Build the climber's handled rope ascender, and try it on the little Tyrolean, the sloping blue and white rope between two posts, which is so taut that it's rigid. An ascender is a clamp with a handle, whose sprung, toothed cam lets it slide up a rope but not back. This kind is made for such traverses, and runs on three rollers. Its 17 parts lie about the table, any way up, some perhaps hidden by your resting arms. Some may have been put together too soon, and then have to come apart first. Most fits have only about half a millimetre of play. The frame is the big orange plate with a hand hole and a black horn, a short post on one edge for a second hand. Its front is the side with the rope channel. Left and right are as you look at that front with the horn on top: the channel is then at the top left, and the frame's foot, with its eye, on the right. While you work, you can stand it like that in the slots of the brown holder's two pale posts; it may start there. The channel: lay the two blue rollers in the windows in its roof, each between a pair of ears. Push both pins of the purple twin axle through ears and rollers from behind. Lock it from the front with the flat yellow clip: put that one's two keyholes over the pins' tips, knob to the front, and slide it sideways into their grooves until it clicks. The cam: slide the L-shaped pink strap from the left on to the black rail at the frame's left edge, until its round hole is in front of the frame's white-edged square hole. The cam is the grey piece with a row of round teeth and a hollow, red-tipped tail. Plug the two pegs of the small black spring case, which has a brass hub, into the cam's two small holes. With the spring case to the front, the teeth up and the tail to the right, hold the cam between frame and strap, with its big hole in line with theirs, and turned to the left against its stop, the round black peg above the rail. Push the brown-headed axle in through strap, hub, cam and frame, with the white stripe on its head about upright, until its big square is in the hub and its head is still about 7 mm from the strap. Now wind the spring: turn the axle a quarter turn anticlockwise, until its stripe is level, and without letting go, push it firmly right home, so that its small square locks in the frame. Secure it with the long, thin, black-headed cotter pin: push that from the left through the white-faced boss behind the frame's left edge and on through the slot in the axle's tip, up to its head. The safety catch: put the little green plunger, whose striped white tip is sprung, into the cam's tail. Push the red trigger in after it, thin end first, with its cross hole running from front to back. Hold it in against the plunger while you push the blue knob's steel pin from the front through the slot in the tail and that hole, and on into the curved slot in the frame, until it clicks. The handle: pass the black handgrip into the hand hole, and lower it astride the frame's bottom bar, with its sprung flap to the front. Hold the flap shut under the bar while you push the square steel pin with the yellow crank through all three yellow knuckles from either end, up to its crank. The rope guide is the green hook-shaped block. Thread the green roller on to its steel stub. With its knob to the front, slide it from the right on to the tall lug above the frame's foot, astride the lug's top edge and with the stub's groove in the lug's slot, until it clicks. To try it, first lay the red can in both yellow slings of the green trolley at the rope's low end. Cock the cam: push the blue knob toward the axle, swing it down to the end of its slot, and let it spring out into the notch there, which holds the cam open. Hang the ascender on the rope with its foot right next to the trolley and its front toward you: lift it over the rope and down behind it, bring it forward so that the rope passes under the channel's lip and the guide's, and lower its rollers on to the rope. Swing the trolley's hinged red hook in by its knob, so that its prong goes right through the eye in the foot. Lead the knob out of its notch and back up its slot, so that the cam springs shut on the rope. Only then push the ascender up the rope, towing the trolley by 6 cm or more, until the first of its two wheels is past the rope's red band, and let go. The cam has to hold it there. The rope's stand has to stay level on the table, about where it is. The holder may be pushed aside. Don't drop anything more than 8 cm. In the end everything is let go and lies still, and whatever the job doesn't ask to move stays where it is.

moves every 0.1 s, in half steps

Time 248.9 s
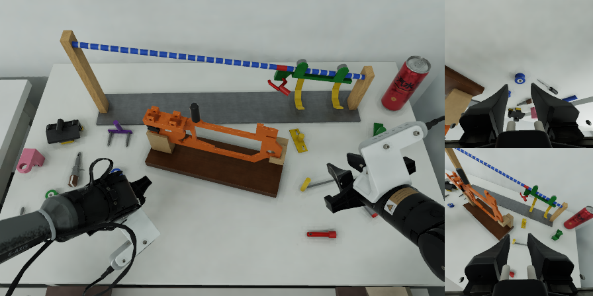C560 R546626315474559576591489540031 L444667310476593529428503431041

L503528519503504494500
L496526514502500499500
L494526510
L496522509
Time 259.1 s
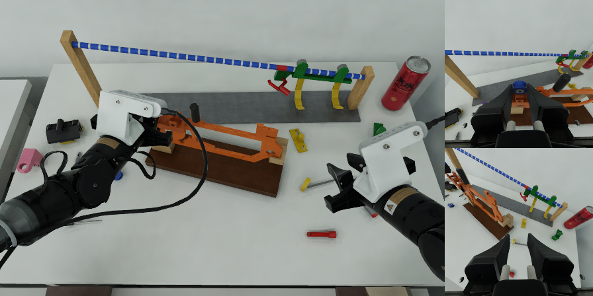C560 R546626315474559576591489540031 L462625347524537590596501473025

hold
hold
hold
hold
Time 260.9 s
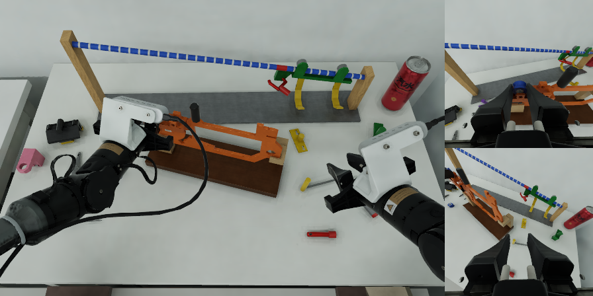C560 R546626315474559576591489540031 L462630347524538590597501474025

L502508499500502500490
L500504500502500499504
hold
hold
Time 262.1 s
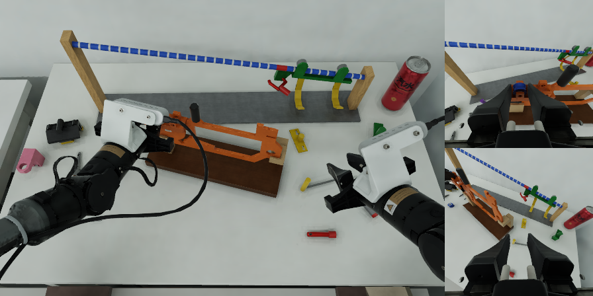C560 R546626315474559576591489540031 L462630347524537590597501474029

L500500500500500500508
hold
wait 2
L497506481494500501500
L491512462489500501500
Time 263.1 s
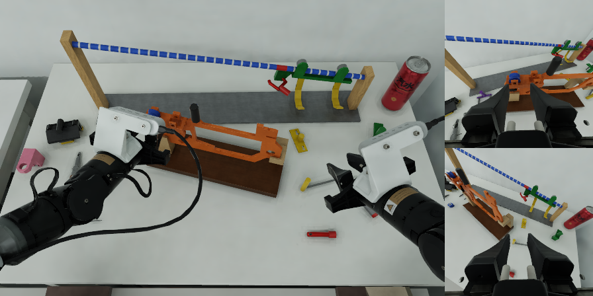C560 R546626315474559576591489540031 L462630339528544586595499470037

L502408487500516491500
L498400488501514488500
L494424489490508481500
L492448493478504475500
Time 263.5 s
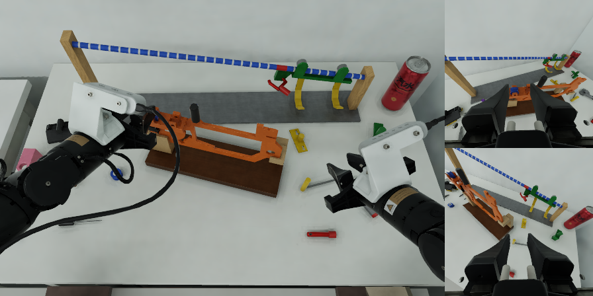C560 R546626315474559576591489540031 L461614339536541584593492464037

L488484502460496467500
L488508507447490460500
L481534515435476453500
L472556519426468451500
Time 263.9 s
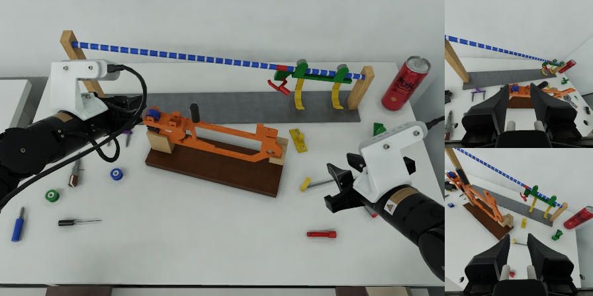C560 R546626315474559576591489540031 L457613341538551577592470475037

L464570517422460451500
L462574513422456451500
L462574504423452453500
L461574498422450455500
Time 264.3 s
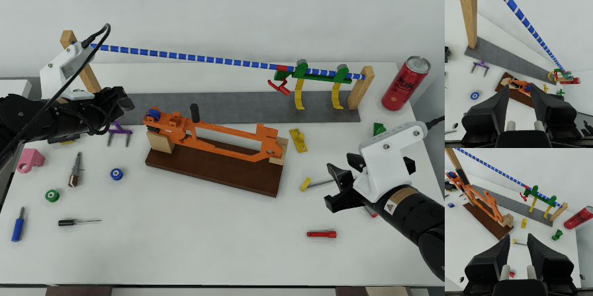C560 R546626315474559576591489540031 L447627346533573560581445522037

L458574488420446456500
L457572482420442456500
L454570472419440459500
L454566465420438461500
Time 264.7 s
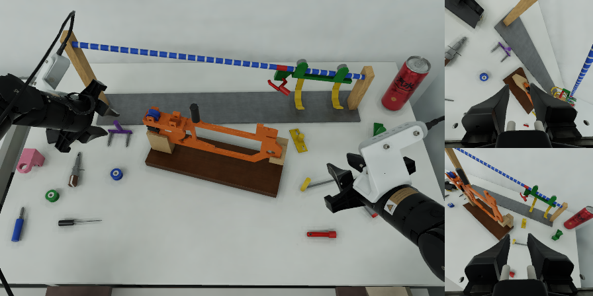C560 R546626315474559576591489540031 L436640346530587539554450568037

L455566458422436464500
L456564455423434466500
L462566454428436470500
L469568453431438473500
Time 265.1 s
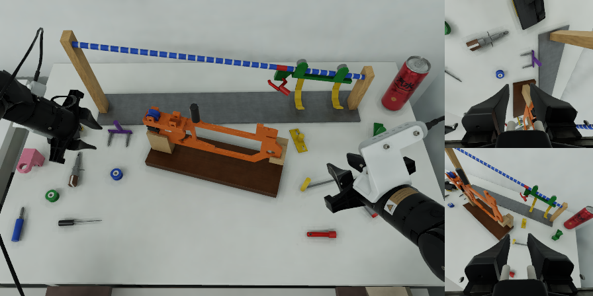C560 R546626315474559576591489540031 L425652343530593520516474595037

L496570446442458476500
L522568439450476479500
L537550437462494479500
L541534440469502480500
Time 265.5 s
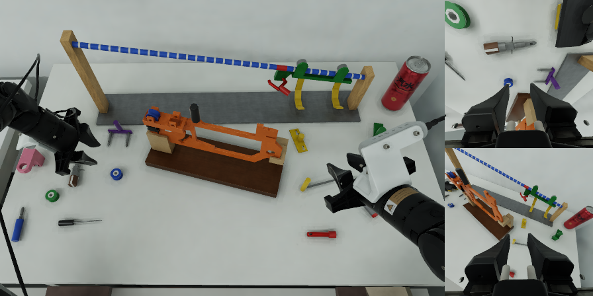C560 R546626315474559576591489540031 L422664339531595508500492600037

L537512451477504483500
L538500460483504484500
L537492462484504483500
L537492462484504483500
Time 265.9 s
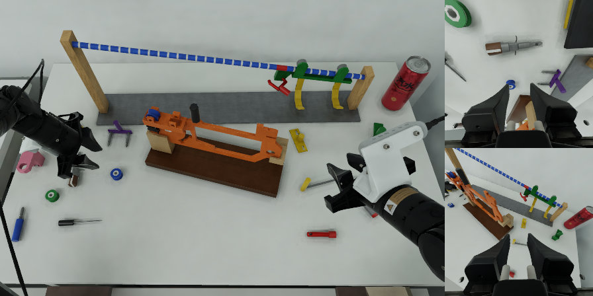C560 R546626315474559576591489540031 L423665338531595506500494600037

L534492462483502484500
L534492462483502484500
L530492464485504485500
L524492469487504489500
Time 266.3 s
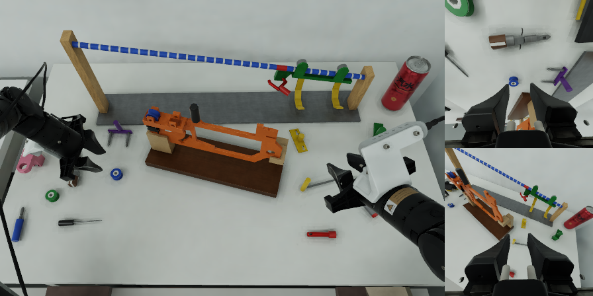C560 R546626315474559576591489540031 L425665335536593502500498600037

L517492477491504491500
L510492485494502497500
L504494491
L501496497
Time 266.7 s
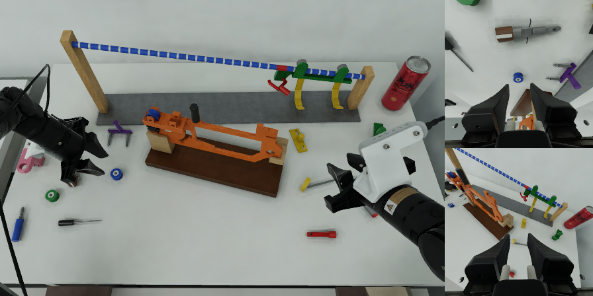C560 R546626315474559576591489540031 L427665333538593499501501600037

hold
hold
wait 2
L504518507504498503500
L508534511506496503500
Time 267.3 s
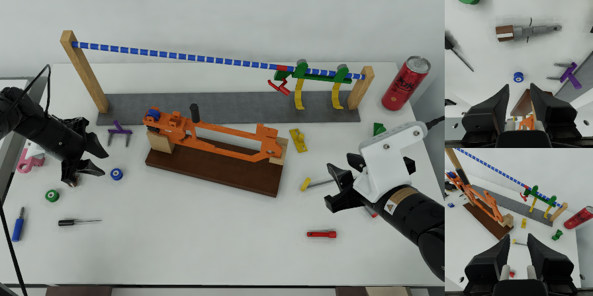C560 R546626315474559576591489540031 L428665333537593499501500600037

L507534512506496503500
L511536508
L513536502500500500500
L513534500
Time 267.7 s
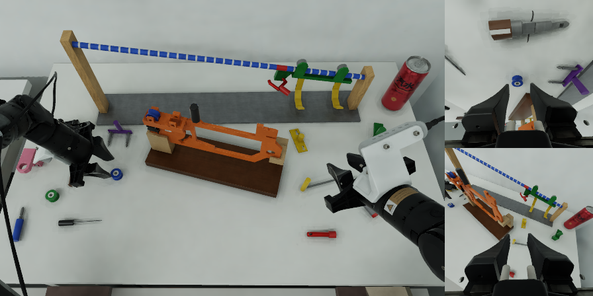C560 R546626315474559576591489540031 L429669334536593501499499600037

L512532501
L510528502499502498500
L509526500
L507524501
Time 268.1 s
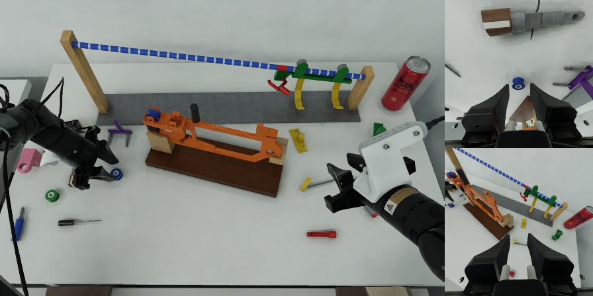C560 R546626315474559576591489540031 L431673333537593500500500600037

L507524501
L506522499499500498500
L505520497
L504514498
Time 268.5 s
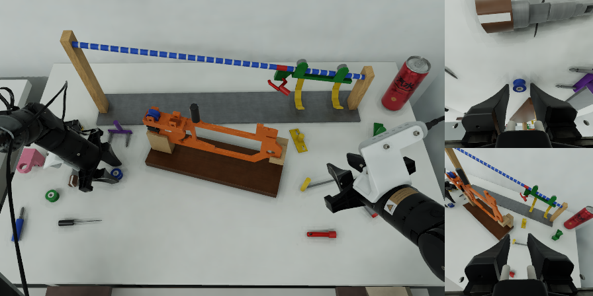C560 R546626315474559576591489540031 L432674333538593499500500600037

L503512501
L501510502
L501510502
L498510501
L498510501
L500508500
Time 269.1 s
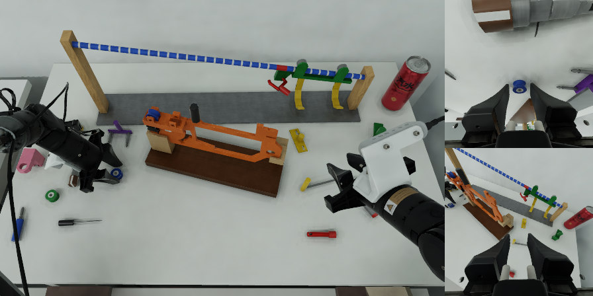C560 R546626315474559576591489540031 L432675333538592499500500600037

L500506500
hold
hold
hold
hold
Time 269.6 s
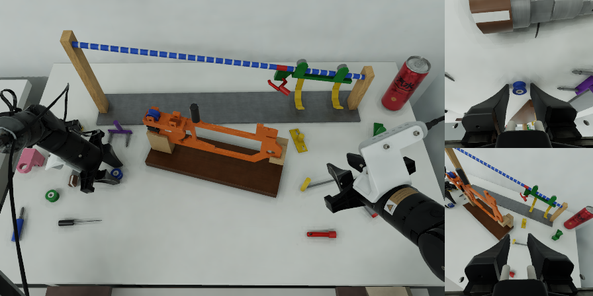C560 R546626315474559576591489540031 L432676333538592499500500600037

L500500500498500501480
L500500500498500501480
L500500500500502500490
L500498500500502500494
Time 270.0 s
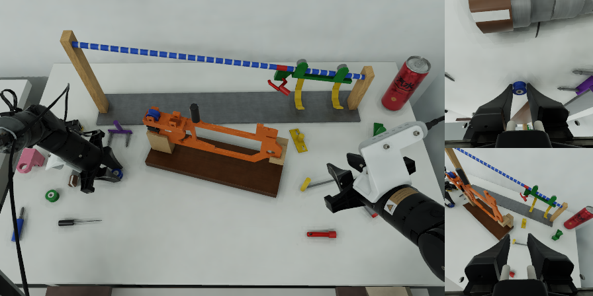C560 R546626315474559576591489540031 L432676333538592499500501600025

L500498500500502500494
L500498500500500500494
L500500500500500500504
hold
L502486495496502497500
L502474487494504497500
L502462490495502498500
L496454497
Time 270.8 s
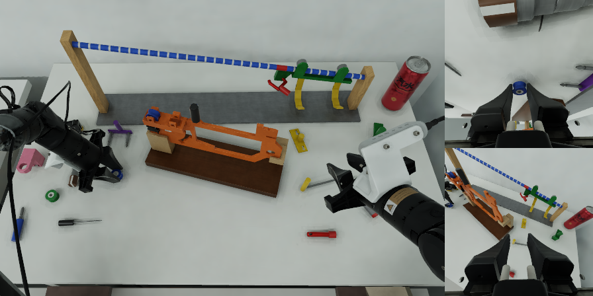C560 R546626315474559576591489540031 L433674331539592496503503600025

L492454506504496503500
L491460509506494503500
L492474506505496502500
L494484506
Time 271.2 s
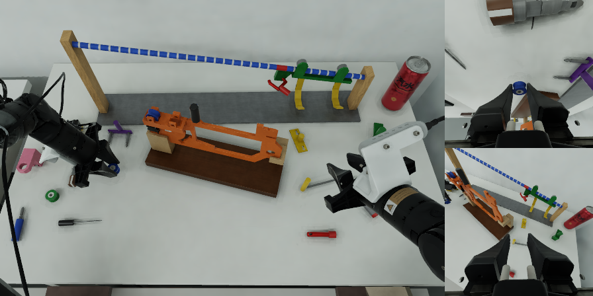C560 R546626315474559576591489540031 L433669333538592498502502600025

L495488503
L495490503
L495490503
L495490503
L496492502
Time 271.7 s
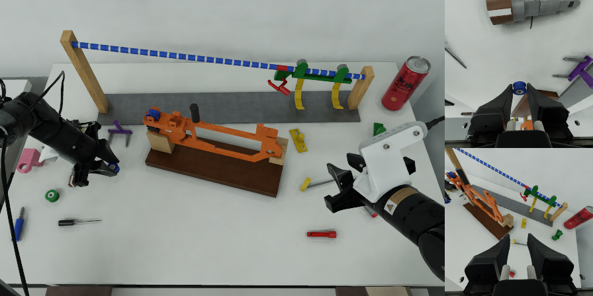C560 R546626315474559576591489540031 L433668333538592498502501600025

L496496502
hold
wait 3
L497476520508496502500
L492452540516492505500
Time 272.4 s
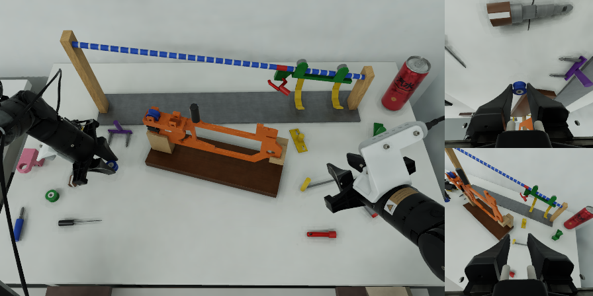C560 R546626315474559576591489540031 L432666334538593501500499600025

L507428564540502504500
L526416579561512504500
L543408581579526508500
L555400582589534510500
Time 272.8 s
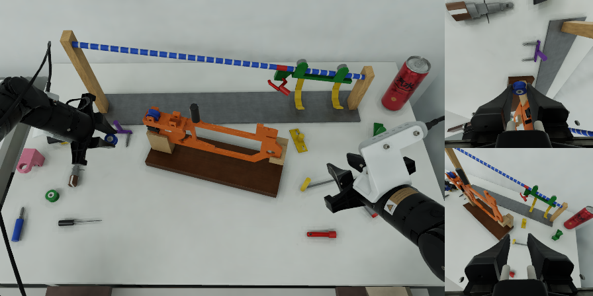C560 R546626315474559576591489540031 L434654344536591522506475597025

L551398570591534518500
L541396564591530522500
L533396555588526530500
L529394550587522536500
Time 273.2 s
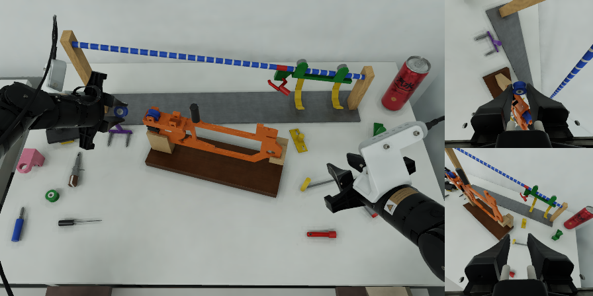C560 R546626315474559576591489540031 L443637353537574556531433568025

L525398539583520542500
L521402532580516548500
L520414521574514554500
L519424515569512558500
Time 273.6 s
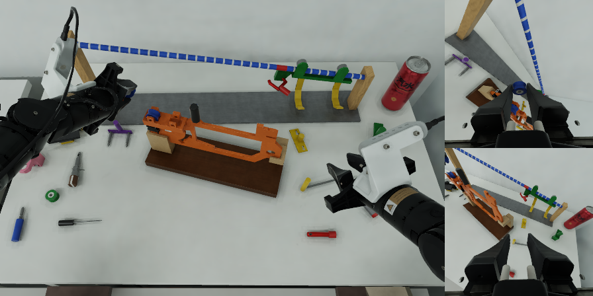C560 R546626315474559576591489540031 L449625355533558575553423536025

L522438504563512564500
L524448499557512569500
L532462488551514575500
L538472482548516579500
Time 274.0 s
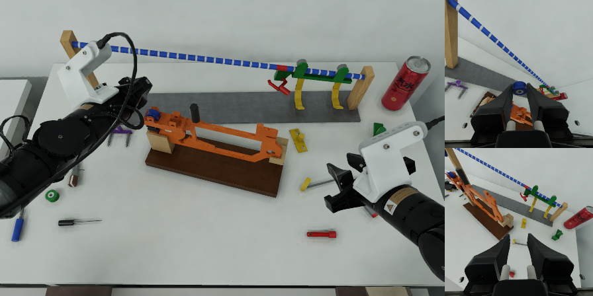C560 R546626315474559576591489540031 L459617352528543586581442503025

L535484477542514580500
L530494475536512576500
L522498477531512572500
L518502479527512567500
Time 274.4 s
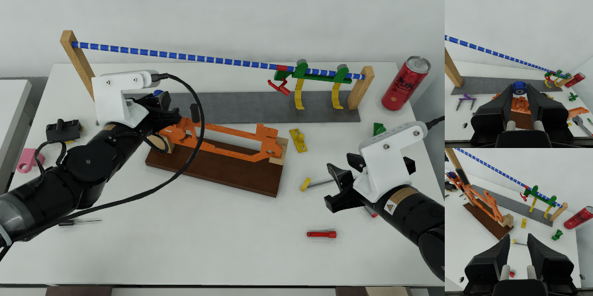C560 R546626315474559576591489540031 L468618346525540588595474484025

L520510483525514559500
L526518484522516554500
L517524498515510537500
L507528512511504526500
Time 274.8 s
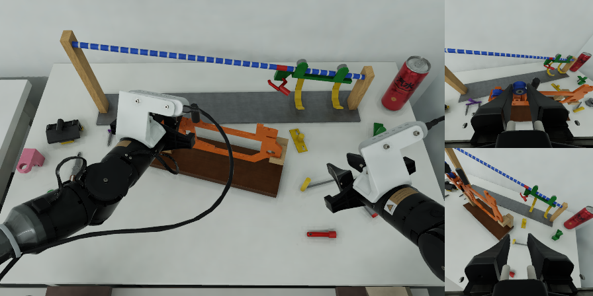C560 R546626315474559576591489540031 L473622342527541587596494473025

L496518518511498517500
L493504517511496512500
L491492516513496511500
L489490517514496513500
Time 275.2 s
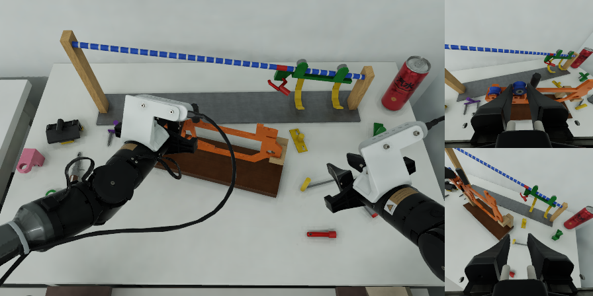C560 R546626315474559576591489540031 L474625342527542587596495472025

L489490517514496513500
L489490517513496511500
L490490515512494510500
L492490511508496507500
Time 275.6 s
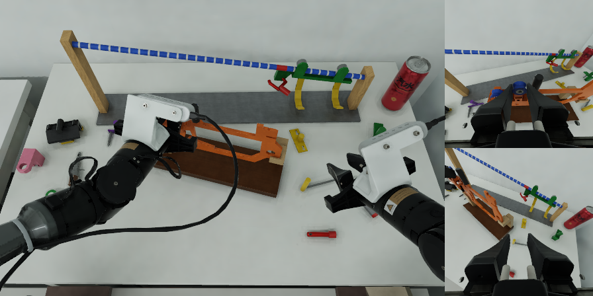C560 R546626315474559576591489540031 L473625343525540588596499472025

L495492507506496503500
L497492504
L501494502
L501496502
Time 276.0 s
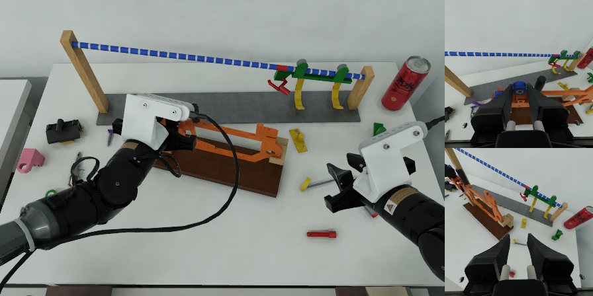C560 R546626315474559576591489540031 L472624344523539589597501474025

L503496501
hold
hold
hold
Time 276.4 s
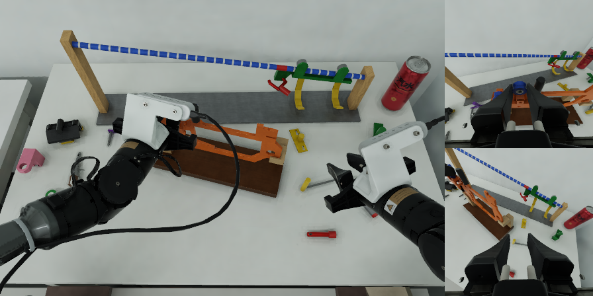C560 R546626315474559576591489540031 L472624344523538589597502474025

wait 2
L499506498
L501512497503500501500
L501514497502502499500
L500516496
L500514496
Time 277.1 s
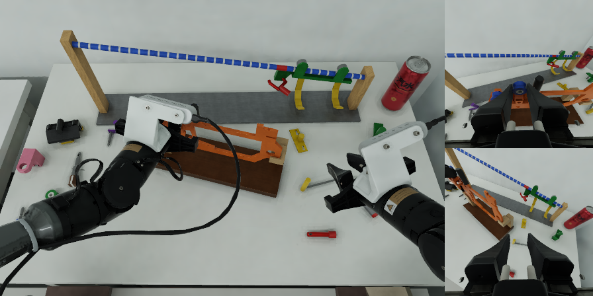C560 R546626315474559576591489540031 L473624344525537590596502473025

L496510497
L495508498
L495508498
L495508498
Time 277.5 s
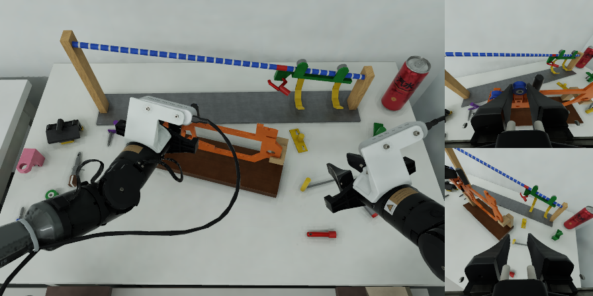C560 R546626315474559576591489540031 L473625344525537590596502473025

L495506498
L496504500
hold
hold
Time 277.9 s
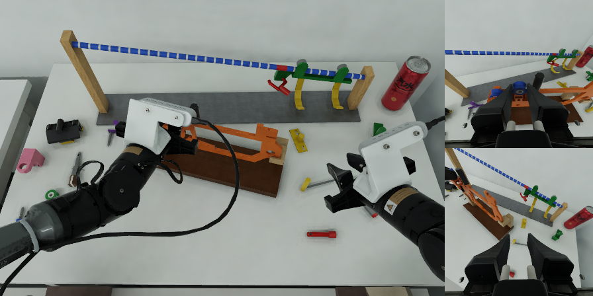C560 R546626315474559576591489540031 L473626343525537589596501473025

hold
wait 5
L498504501
L496510502503498501500
L496514502
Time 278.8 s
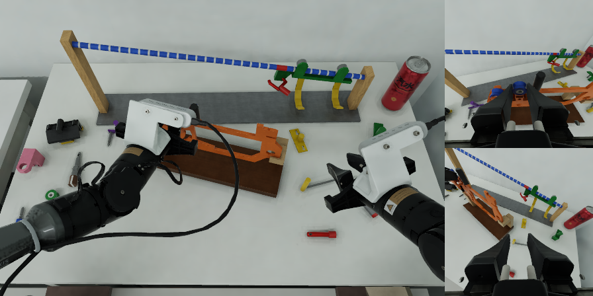C560 R546626315474559576591489540031 L473627344524537590596502473025

L497516504
L501514502
L503516501499500498500
L503512501
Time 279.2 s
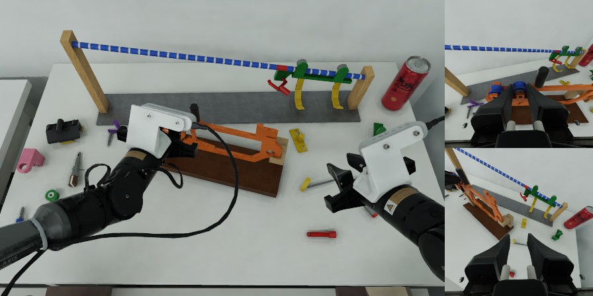C560 R546626315474559576591489540031 L473630344524537590596502474025

L503506501
hold
hold
hold
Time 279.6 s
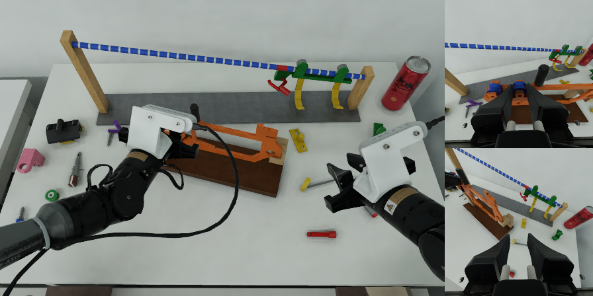C560 R546626315474559576591489540031 L473631344524538589596501473025

L500498500500500500514
L500498500500500500514
L500498500500500500508
hold
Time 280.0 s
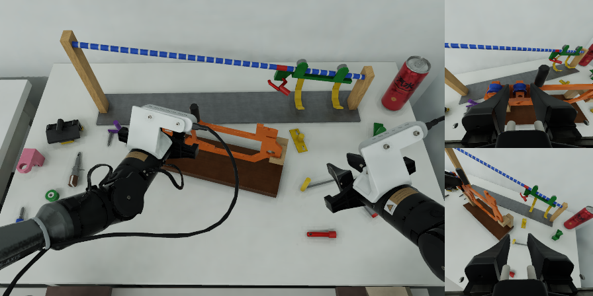C560 R546626315474559576591489540031 L473631344524537590596501474037

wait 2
L494502480496500500500
L490506460491500500500
L501484459494506497500
L514462466497512495500
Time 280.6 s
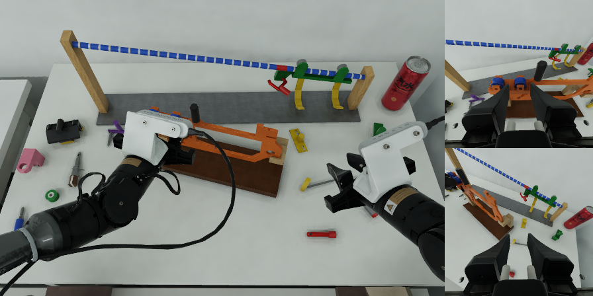C560 R546626315474559576591489540031 L471630340523539589597501474037

L518428491505516488490
L519404510509518484490
L506376524516516483494
L493360526518516483500
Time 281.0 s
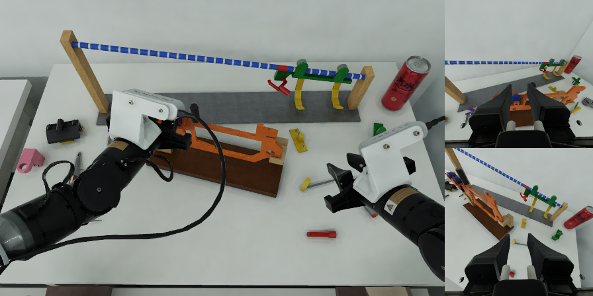C560 R546626315474559576591489540031 L473613342534531589594495466027

L467362527519512492500
L445372529515506499500
L417436544501494511500
L399496558488486515500
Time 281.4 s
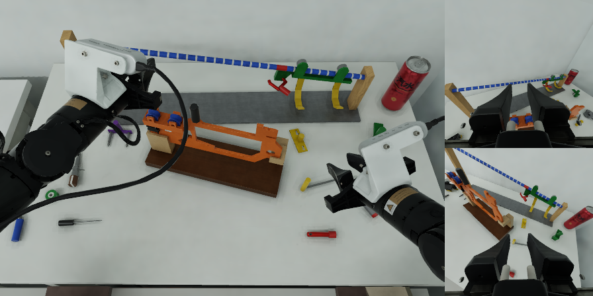C560 R546626315474559576591489540031 L462596349533524591594498466027

L399560562471482518500
L408604562462482518500
L415628549455482513500
L419634539453482509500
